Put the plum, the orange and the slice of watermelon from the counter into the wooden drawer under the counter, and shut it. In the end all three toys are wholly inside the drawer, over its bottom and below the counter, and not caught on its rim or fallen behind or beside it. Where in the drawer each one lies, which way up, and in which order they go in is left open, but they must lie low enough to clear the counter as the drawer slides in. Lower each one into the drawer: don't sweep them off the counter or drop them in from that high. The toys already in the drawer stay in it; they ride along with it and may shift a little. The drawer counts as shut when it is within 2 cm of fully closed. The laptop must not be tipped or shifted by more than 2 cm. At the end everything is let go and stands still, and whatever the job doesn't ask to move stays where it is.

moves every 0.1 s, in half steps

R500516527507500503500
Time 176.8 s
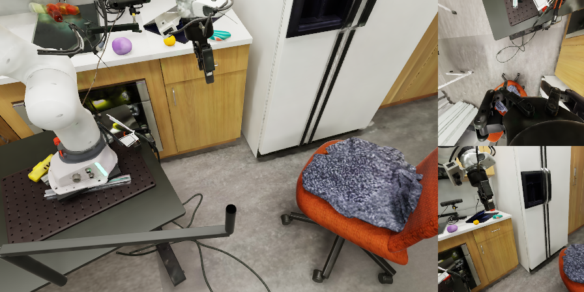C551 R489622412513598484472519594087e372531378

R502532553513500505500
R501534559515500505500
R502544573518500508500
R504548581520500508500
R504550591523500509500
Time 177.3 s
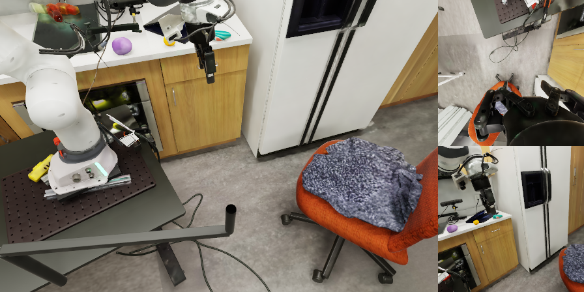C551 R489629422510599492471510595087e378530380

R504538573518500506500
R504538573520500508500
R507538576522502507500
R507542587525500509500
R507532568518500508500
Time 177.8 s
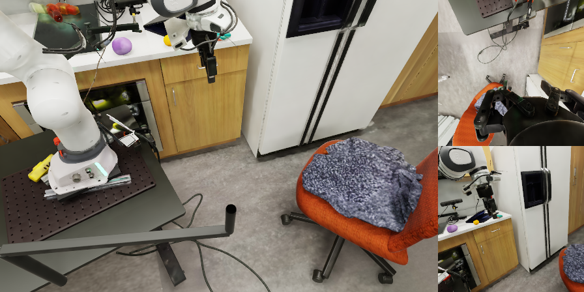C551 R488637435505600504471498596087e386529382

R508536572518498508500
R511536577520498508500
R514540589525498509500
R514530571520498506500
R515534575520498508500
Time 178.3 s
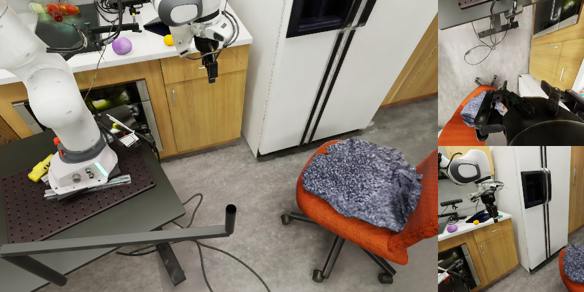C551 R488645447501599514471486595087e394528386

R515534579520498508500
R514538591525498509500
R514530573518498506500
R517534574518498506500
R515536579520498506500
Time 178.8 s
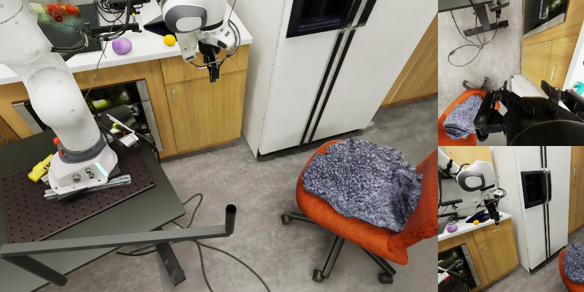C551 R488652460496597525472475592087e403529392

R516540589524498507500
R516532572518498506500
R517536574518500506500
R518538580520500506500
R517542593524500507500
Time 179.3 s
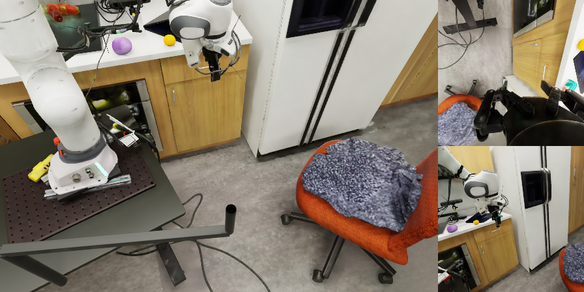C551 R489659472491593537473462589087e412532399

R515532575517498504500
R515536579517498504500
R515538585519500504500
R515540597524500505500
R515534579517500504500
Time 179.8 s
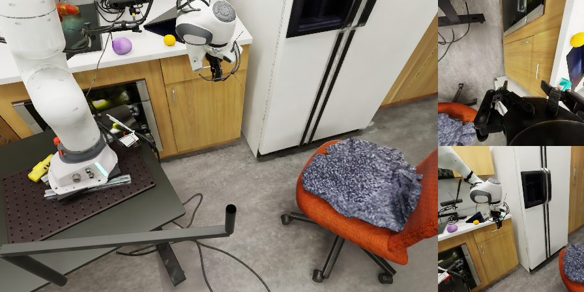C551 R489666485487588547475452584087e420536406

R516538580517498504500
R517538584520500506500
R517542595524500505500
R517532576519500504500
R517536578519500504500
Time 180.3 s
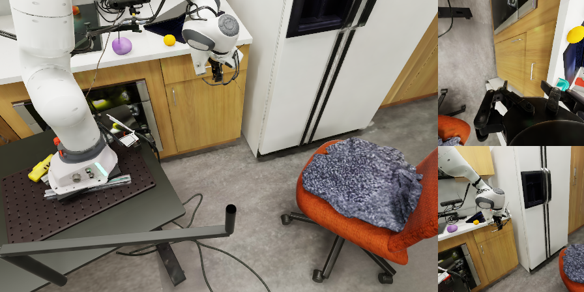C551 R489674498483582555476443578087e429542414

R520536582522500505500
R519536586524500505500
R517532576522500505500
R515528568519500504500
R515520560517500504500
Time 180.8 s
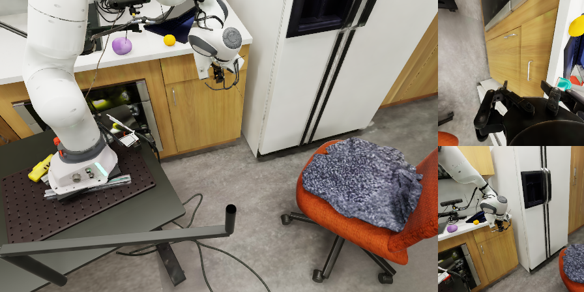C551 R490682509480576562478435573087e436550419

R512512555515500505500
R511506549515500505500
R510502543515500503500
R509500539513500503500
R508500535513500503500
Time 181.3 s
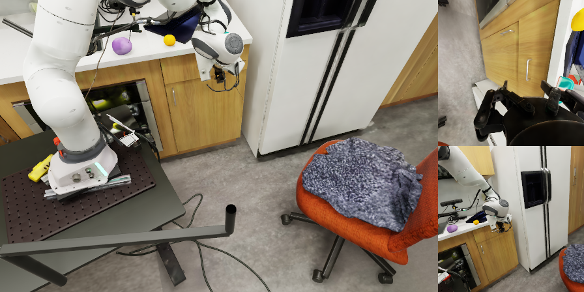C551 R491685514479573565479432570087e440554422

R507498533513500503500
R505498534513500503500
R507498529513500503500
R506494525511500502500
R505492521509500502500
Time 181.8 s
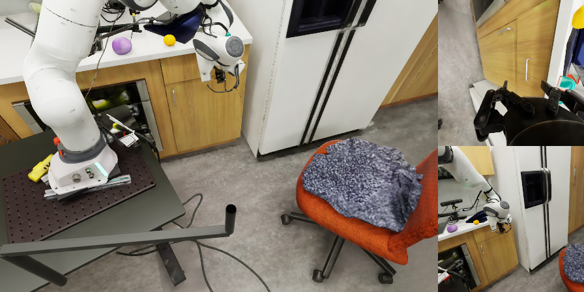C551 R491686517479571567480430568087e442556422

R504490518509500502500
R504488518509500502500
R503488516509500502500
R505490513506500501500
R504496507
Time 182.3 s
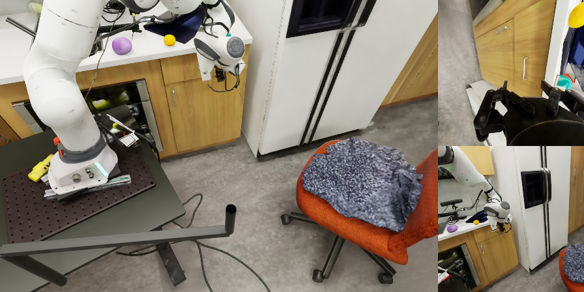C551 R491685519479569569480428566087e443557422

R503498503
hold
hold
hold
hold
R490514521507500503460
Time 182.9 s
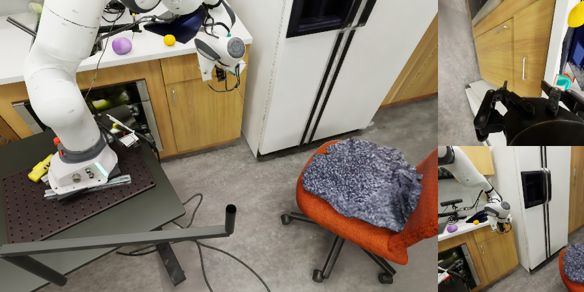C551 R492685519478568570480427565087e444558422

R480530541515498505460
R473546561522498507460
R472558570523496509466
R482552559518498506482
R488548556515498505489
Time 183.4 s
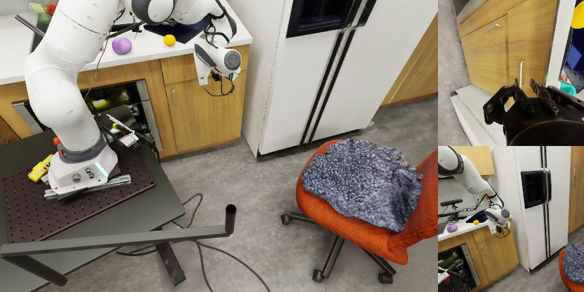C551 R486692529475558577483419556037e448565425

R490538549513500503500
R490528545511500504500
R493518532507500503500
R494516528
R495514524
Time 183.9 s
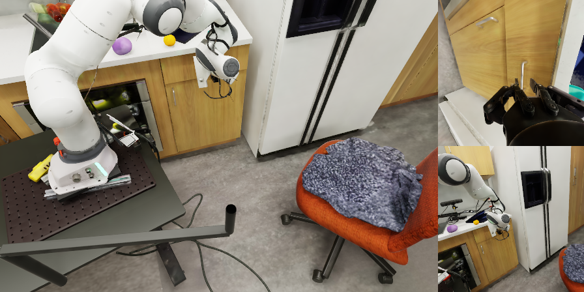C551 R484697536473553580484415551036e452573428

R495514522
R494516520
R493516516
R491518516
R491518516
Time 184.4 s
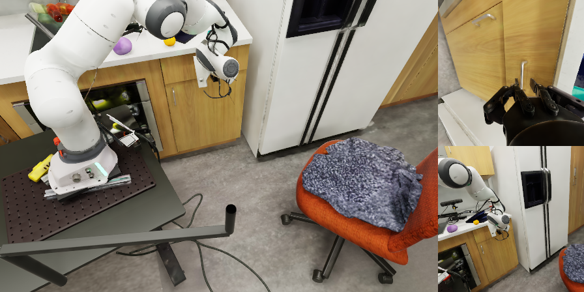C551 R484698539473552581485414550036e452575429

R491518516
R495516513
R496514509
R499512504
R498510502
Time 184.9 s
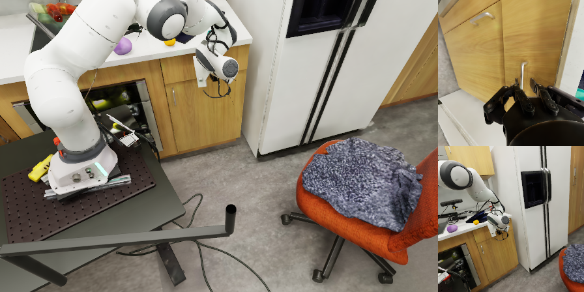C551 R483699541472551581485414549036e453577430

R498510500495500497464
R498510500495500497464
R498510500495500497465
R498508500498500498481
R497500505500500498490
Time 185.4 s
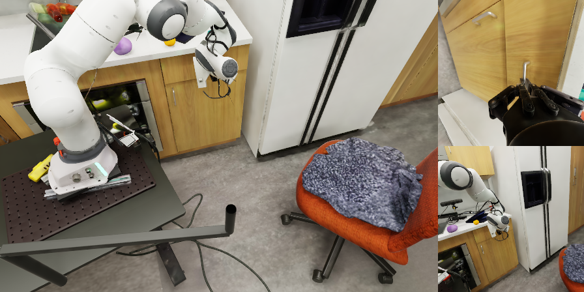C551 R483700541473553581484415550011e453577430

R497500505500500498490
R497500505500500498490
R497500505
R497500505
R497500505
R497500505
R497500505
R497500505
R497500505
R497500505
R497500505
R497500505
R497500505
R497500505
R501500487
R508500472
R516500443
R526500414
R528500412
R535500390
R540500374
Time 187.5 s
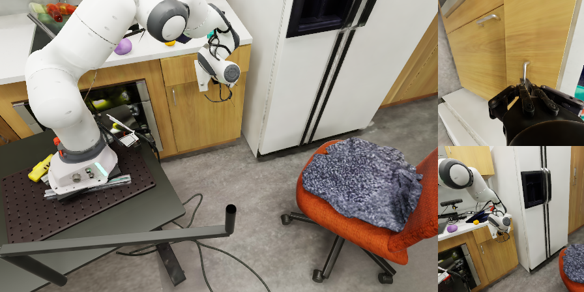C551 R485700535473551582485414548010e454576427

R543500363
R546500355493500497490
R547500350491500498490
R547500350491500498490
R538500377491500498490
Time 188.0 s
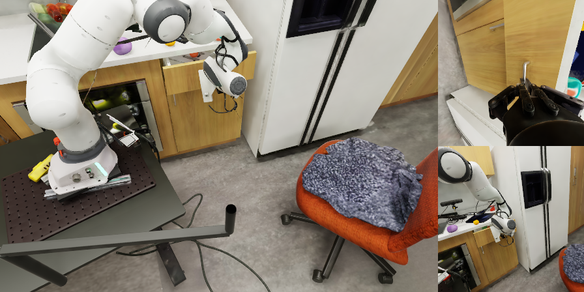C551 R491700518473550582485413548010e457572419

R537500379491500498490
R539500381491500498490
R540500374491500498490
R535500390491500498490
R537500381491500498490
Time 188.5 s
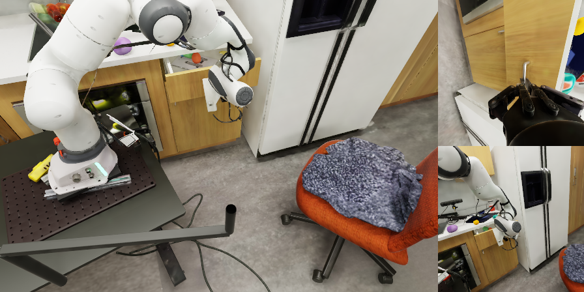C551 R495700504473550582485413548010e458570413

R540500376491500498490
R542500368491500498490
R536500385491500496490
R537500381491502496490
R539500379491502496490
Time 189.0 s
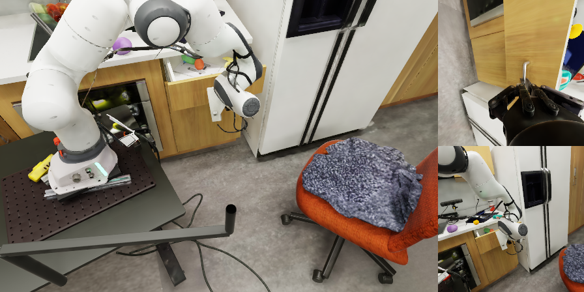C551 R500700490472550582485413548010e459568407

R541500372491502496490
R535500390491502496490
R536500387491502496490
R533500392491502496490
R533500398491500496490
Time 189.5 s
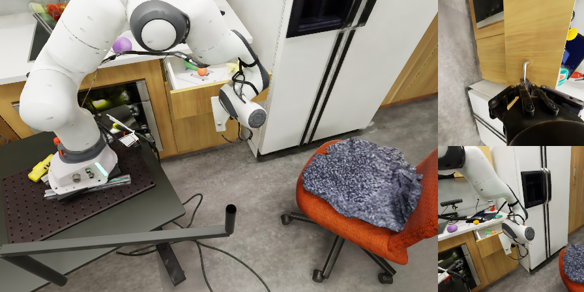C551 R504700477472550582485413548010e460568402

R530500405491500496490
R525500421491500498490
R523500427491500498490
R521500436491500498490
R520500440493500497490
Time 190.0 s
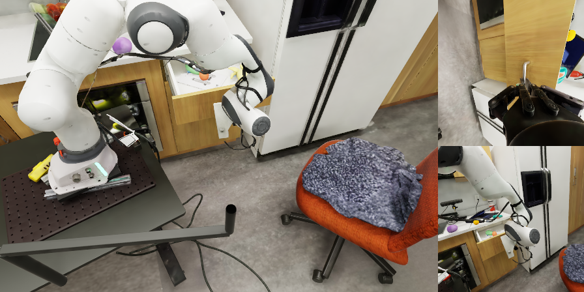C551 R507700469473550582485414548010e461567399

R518500443493500497490
R518500443493500497490
R518500443493500497490
R520500440491500498490
R518500445491500498490
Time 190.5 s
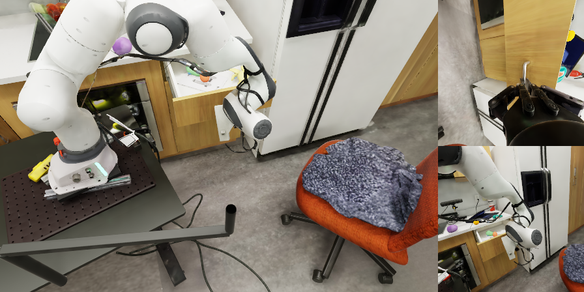C551 R508700466473550582485414548010e461567397

R516500451491500498490
R515500456491500498490
R514500460491500498490
R512500461491500498490
R512500461491500498490
R512500461491500498490
R512500461491500498490
R512500461491500498490
R512500461491500498528
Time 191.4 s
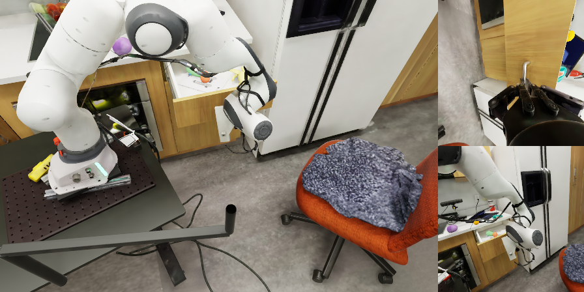C551 R508700465473550582485414548010e461567397

R512500461491500498528
R512500461491500498528
R505496468494498499517
R494494481
R486490493
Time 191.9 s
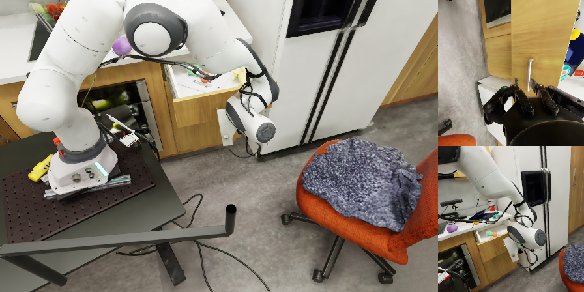C551 R511702459475554580483416551038e461567396

R486490501
R486490503
R486492503
R486492503
R488494503
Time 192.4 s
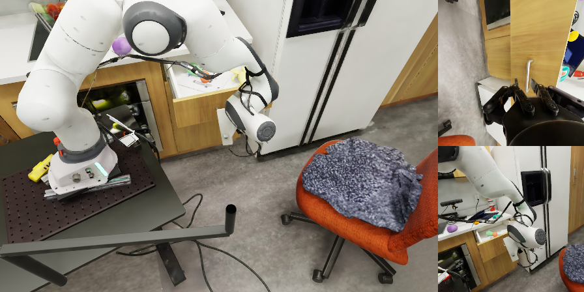C551 R510701459474554580483416551038e461566396

R493496504
R502478489
R511460475496502501500
R509426494485504497500
R504398518474508495500
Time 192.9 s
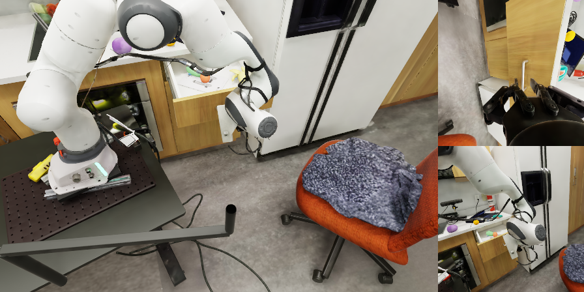C551 R511695459474556579485417554038e457562397

R493382551466510493500
R482380578459512491500
R475390598459512489540
R472402605459512489540
R478426593465512489540
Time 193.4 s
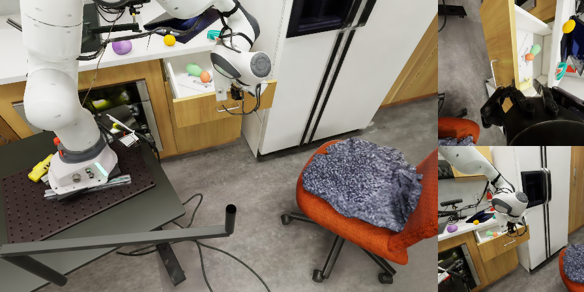C551 R507673475480573565486432572059e439545404

R486446583471512490536
R494462573475510491523
R500474572478510493510
R503478577478510495500
R505476587480510494500
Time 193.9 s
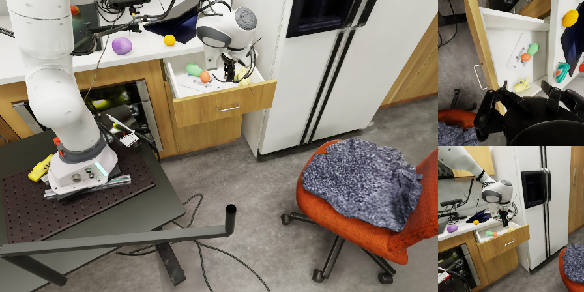C551 R502665489485584552488446584088e429540408

R510476590484510493500
R514478589486510493500
R514482583488508492500
R518486580489508494500
R518488588487508495500
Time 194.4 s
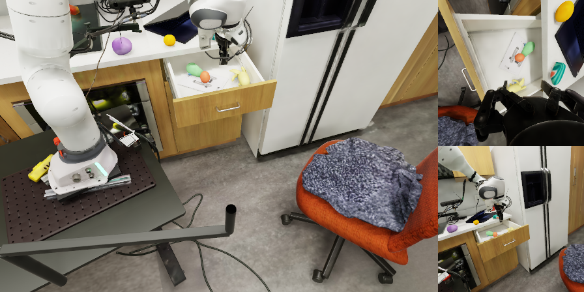C551 R498659503489590543491456589088e426540413

R520492598484508493500
R520496608484508493500
R518502617485508495500
R518506617483508498500
R519508615483508498500
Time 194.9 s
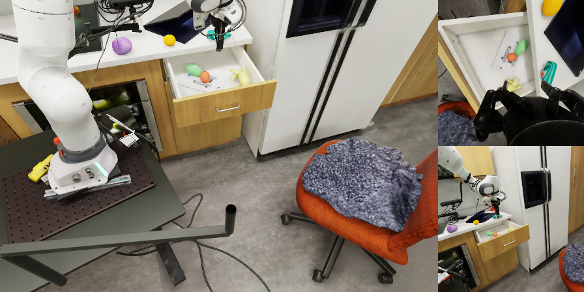C551 R495655519495594534495466594088e425543420

R522508616483508498500
R522508616481506498500
R520508616481506498500
R518508619481506498500
R518510619481506496500
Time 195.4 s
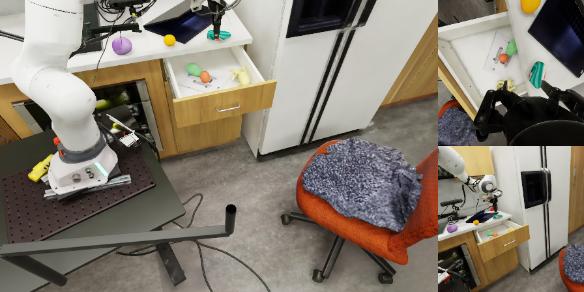C551 R493652536497597523499477597088e426551431

R521514602485506495500
R523518593487504497500
R522520581489504496500
R522520571489502496500
R521520559491502496500
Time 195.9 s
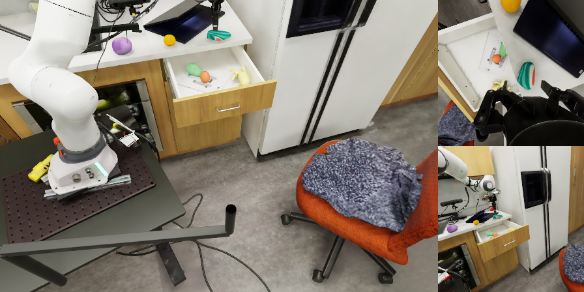C551 R492651549498599516502484599088e428562441

R518518553493502497500
R517520548493500497500
R516518544493500497500
R513518542493500497500
R513520542495500497500
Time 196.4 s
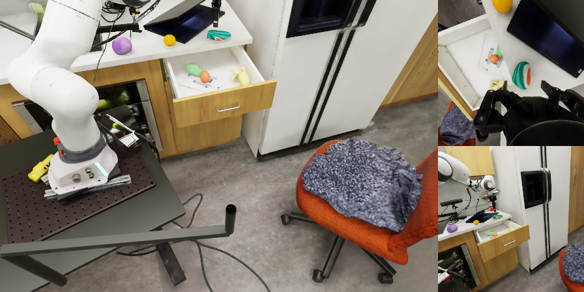C551 R493650554498599512503488599088e429569446

R511522541495500497500
R511522539495500495500
R511522532
R512522526
R511524520
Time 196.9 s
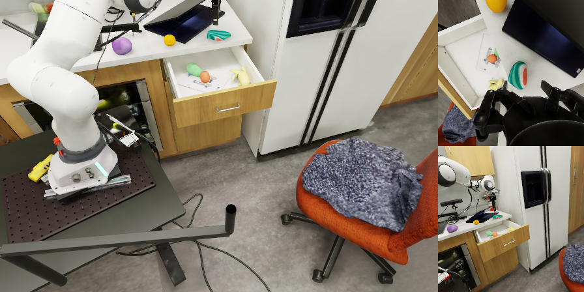C551 R493650557500599511504489599088e430574449

R510522516
R509522514
R509522512
R509518514
R508510517
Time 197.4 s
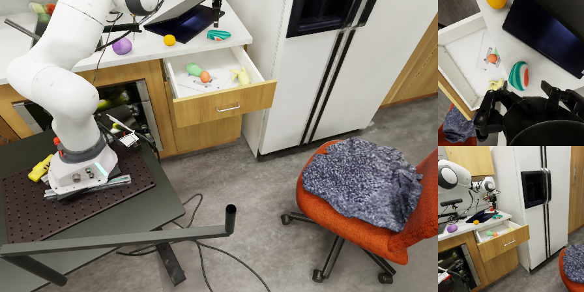C551 R493654557500600509504491600088e430577450

R507498515
R505488511
R503484505
R502486500
R499492496
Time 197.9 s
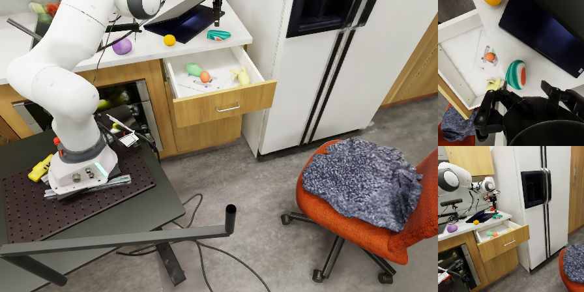C551 R494653560501599510503490599088e431580452

R499500494
R497502495
R497502495
R497502495
R497502495
R497502495
R497500495
R499498496
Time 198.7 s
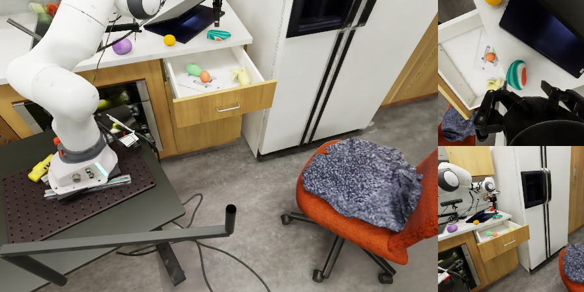C551 R494654559501600509503491599088e431580452

R500496498
R500494498
R500496500
hold
hold
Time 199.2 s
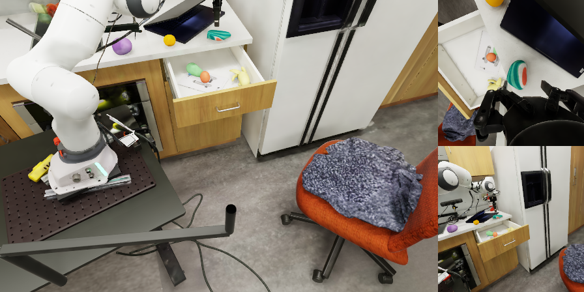C551 R494653559501600509504491600088e431579451

hold
R501502504
R501502504
R501500504
R501500504
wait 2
R503522493500494502500
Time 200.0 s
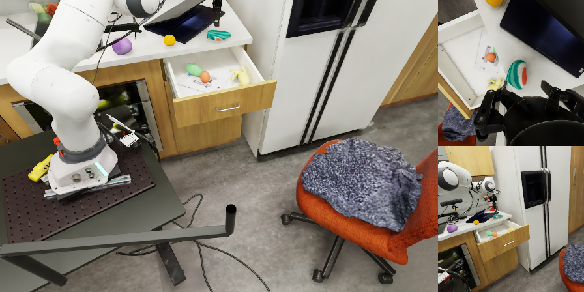C551 R494653559501600510503490599088e431579451

R506544482500488502500
R508560480500486502500
R505566478500488502500
R501558485500492502500
R496548493
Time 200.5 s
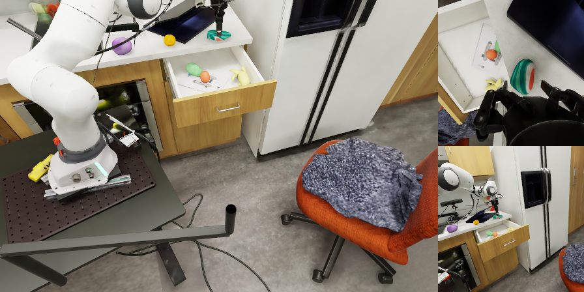C551 R496664556500600510497490599088e432579450

R494534499
R497528503
R499524504
R501524506
R503526505
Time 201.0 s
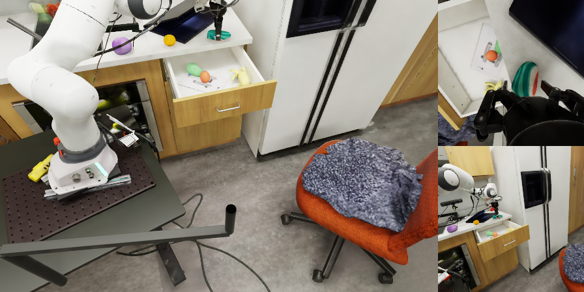C551 R495668556499600510496490599088e432579451

R506524507
R506526507
R506526509
R506524509
R506518509
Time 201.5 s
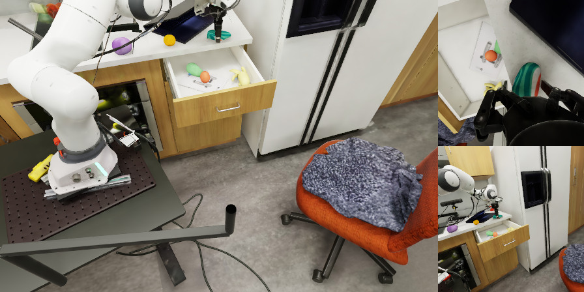C551 R495671556499600510496490599088e432580451

R506514509
R506510509
R506508509
R506508509502500500460
R506508507502500500460
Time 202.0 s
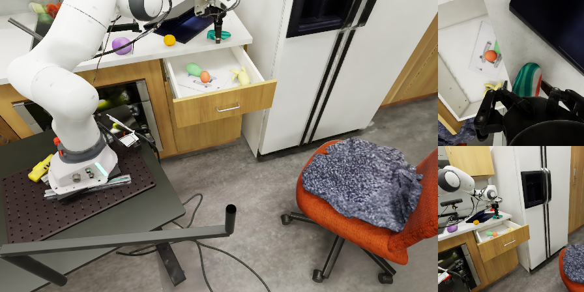C551 R495672556499600510496490599079e432581451

R506506507502500500460
R505504505500500500460
R503502505500500500460
R503502503500500502460
R500502502500500502460
